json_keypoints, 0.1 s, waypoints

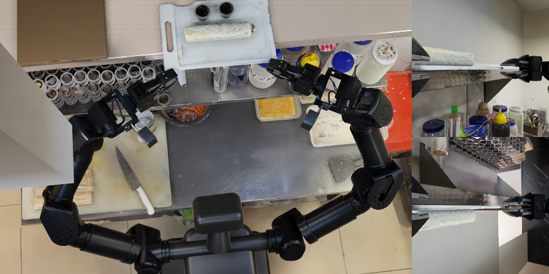R 439 -187 792, 50 87 -1, 1 0 100, 18. L 436 91 795, 50 -87 0, 0 0 -100, 17. Camera -97 50 2076, 27 -3 -96, -10 -99 0
{"right": {"points": [378.9, -290.9, 793.3, 438.8, -187.1, 773.2, 439.3, -187.0, 811.2]}, "left": {"points": [375.8, 195.4, 795.1, 435.8, 91.5, 776.1, 435.8, 91.4, 813.1]}}

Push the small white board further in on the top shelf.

{"right": {"points": [367.6, -287.9, 794.5, 427.2, -183.8, 776.5, 427.4, -183.8, 811.9]}, "left": {"points": [362.2, 191.8, 794.9, 423.5, 88.7, 777.1, 423.5, 88.6, 812.1]}}
